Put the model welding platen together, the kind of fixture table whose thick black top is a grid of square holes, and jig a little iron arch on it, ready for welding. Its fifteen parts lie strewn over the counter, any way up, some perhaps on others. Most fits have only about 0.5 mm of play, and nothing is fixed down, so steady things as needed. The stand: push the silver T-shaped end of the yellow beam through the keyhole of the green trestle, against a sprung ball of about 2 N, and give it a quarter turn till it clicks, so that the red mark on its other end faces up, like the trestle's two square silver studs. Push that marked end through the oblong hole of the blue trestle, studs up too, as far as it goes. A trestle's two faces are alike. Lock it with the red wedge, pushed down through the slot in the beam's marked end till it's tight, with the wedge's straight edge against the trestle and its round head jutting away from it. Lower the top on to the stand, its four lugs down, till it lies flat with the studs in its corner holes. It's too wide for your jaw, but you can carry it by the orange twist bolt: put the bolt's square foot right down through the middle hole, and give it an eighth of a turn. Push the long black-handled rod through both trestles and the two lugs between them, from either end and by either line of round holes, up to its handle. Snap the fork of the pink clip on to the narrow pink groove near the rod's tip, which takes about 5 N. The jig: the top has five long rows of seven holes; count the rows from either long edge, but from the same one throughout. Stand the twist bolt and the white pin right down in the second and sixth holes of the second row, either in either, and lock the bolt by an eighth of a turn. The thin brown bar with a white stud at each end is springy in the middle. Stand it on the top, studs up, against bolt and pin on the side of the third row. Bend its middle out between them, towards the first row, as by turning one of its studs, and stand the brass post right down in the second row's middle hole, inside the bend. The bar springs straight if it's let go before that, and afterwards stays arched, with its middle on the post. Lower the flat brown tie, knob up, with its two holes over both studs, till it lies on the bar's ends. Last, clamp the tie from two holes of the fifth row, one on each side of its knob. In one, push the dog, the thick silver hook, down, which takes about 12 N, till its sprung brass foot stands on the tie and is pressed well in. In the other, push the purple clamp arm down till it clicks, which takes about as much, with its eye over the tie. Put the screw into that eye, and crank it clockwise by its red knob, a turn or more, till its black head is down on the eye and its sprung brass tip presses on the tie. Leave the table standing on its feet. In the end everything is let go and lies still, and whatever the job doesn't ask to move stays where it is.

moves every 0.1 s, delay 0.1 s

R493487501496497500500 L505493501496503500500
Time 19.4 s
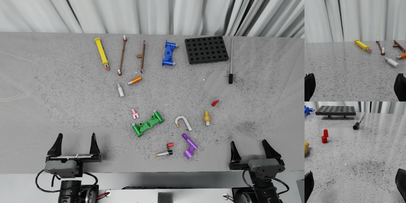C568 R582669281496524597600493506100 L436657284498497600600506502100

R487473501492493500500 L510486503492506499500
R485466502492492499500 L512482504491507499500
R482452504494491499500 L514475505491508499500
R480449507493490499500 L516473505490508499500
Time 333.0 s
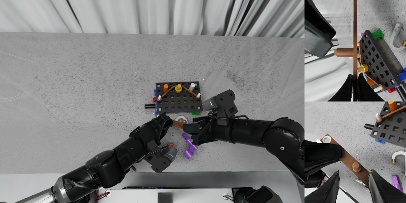C568 R523631286435569531573547549034 L512636289568549555461587470005

R493509507
R493509507
R494509506
R494508506
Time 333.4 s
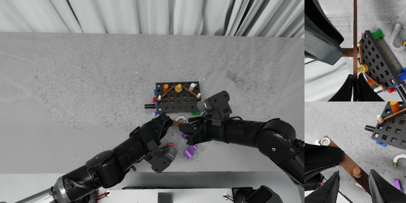C568 R521634288435569532573547549034 L512636289568549555461587470005

R494508506
R496507505
R498505504
R499504503
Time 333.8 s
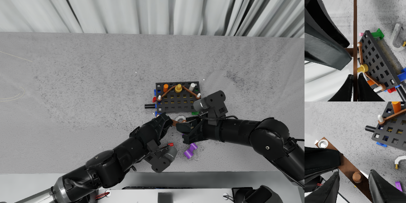C568 R520635288435569532574547549034 L512636289568549555461587470005

R499503503500500500467
R499503503500500500467
R499502503500500500481
R498501501500500500490
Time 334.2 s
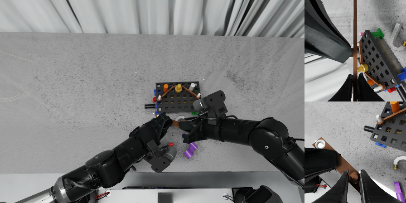C568 R520636289435569532574546549012 L511636289568549555461587470005

R499501501500500500490
R499500501500500500490
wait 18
L501499499500500500514
L501499499500500500513
L500499500500500500509
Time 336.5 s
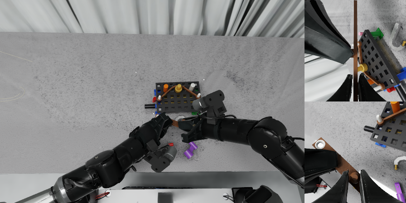C568 R520636289435569532574547548012 L512636288568549554462587470016

L498501502
R501498499 L497502503
R501498499 L497502503
R501498499 L491497497
R501498499 L485492490
L477492488498497501500
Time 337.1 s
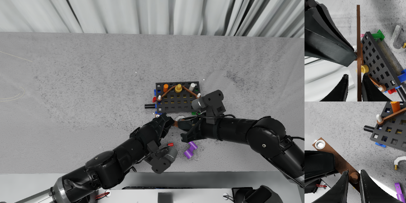C568 R520636289435569532574547548012 L511635288568549555462587470016

L473494488496496501500
R501502512505498496490 L469504495492492501500
R500505525509496492490 L467513501489490501500
R501508538513493488490 L465522507486487500508
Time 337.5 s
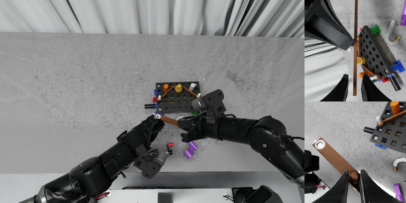C568 R520636291436570534574542552011 L502632286565551556465586463016

R501512545514493486490 L465528508484485500508
R502510535511495490490 L475524504487489500500
R503510535511494489490 L476523502487489499505
R504510538512493488490 L475523501486489498500
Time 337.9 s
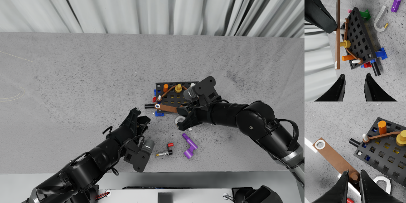C568 R520639303443573537574526563011 L493638289558558558473580447026

R503508532510495490490 L479521500487491499500
R505511533510495490490 L479523498486490498500
R506512536511494489490 L477524497484489496500
R506514534510494489490 L475526495482486494508
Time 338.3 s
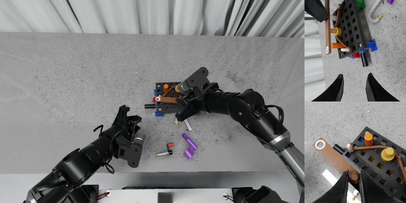C568 R521644314449576540570510570011 L486642290553563557484573434028

R506517528509495491490 L476526493481486493508
R505517516506497495490 L479524491481487491509
R504516508504499498490 L481523490481487490505
R504513503 L485520488482488488507
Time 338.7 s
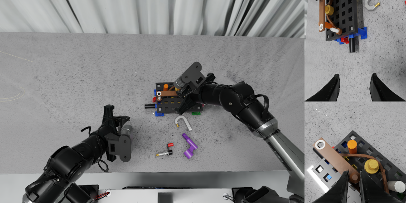C568 R522650320452577543567499575011 L477647290549568555503561421039

R503509501 L489519487482488486505
R502504500 L492516487483488484507
R502501500 L495514487483488483505
R502500500 L498511488484489482507
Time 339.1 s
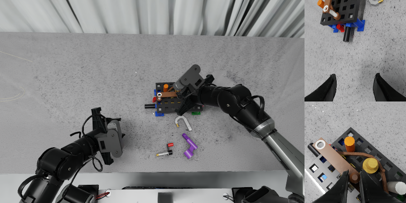C568 R522652321453577543567499575011 L472650288550568553525548416048

R502501499 L501509488485490480505
R502500499 L504505489487490479507
R502500499 L506502490489491477505
R502498500 L507498493491491476507
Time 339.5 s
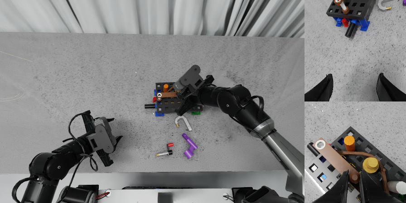C568 R522653321453577543567499574011 L469650288554563556545534418056

R502498500 L508495495492492475505
R501497500 L510491497494493474507
R500497499 L511489497495494475505
R500498499 L512491496496497479500
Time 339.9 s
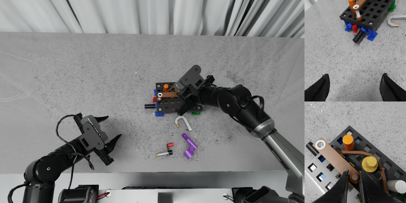C568 R522653321453577543567499574011 L467647289557553563563521425065

L512492496497499482500
L513493496498501483500
L513492496498501483500
L514492497498502483500
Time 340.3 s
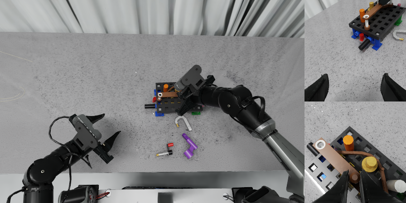C568 R522652321453577544567499574011 L466644290558546568570516430065

L515493496498503485500
L515494496498504486505
L515494495498504486505
L515495495498504487500
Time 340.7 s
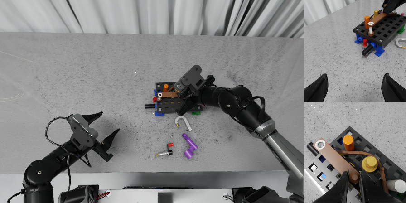C568 R522652321453577544567499574012 L465642291557542570573513433069

L516496494498505489500
L517497494497506490500
L516498494497506490500
L516498494497506490500
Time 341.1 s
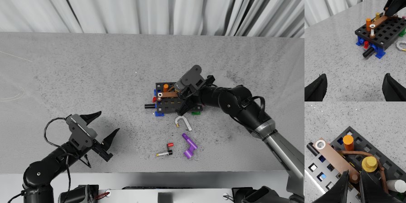C568 R522652321453577544567499574012 L465642291557541571574513434070

L516498494497506490500
L514497495498505491500
L510498497498504493500
L506498499499502496500
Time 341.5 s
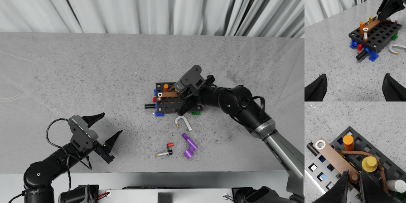C568 R522652321453577544567499574012 L468641289563538568572507430070

L503500500
hold
hold
hold
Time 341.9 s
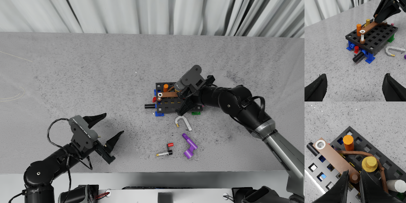C568 R522652321453577544567499574012 L469641289564537567571505430070

hold
hold
hold
hold
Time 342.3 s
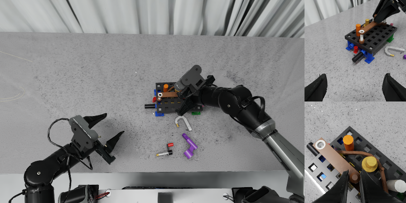C568 R522652321453577544567499574012 L469641289564537567571505430070

hold
R500503500500499500490
R499505500499498501490
R499506501
R500506501
R501508502
